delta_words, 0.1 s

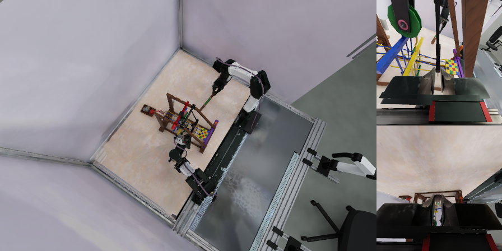R 200 1186 597, -17 96 -23, 78 -1 -62, 16. L 15 1140 272, 46 1 89, 85 -30 -43, 12. Camera 1298, 1 96 28, 100 -1 0

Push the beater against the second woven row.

R right 0 close 16 L right 13 up 3 near 8 tipnear 3 tipright 5 close 12
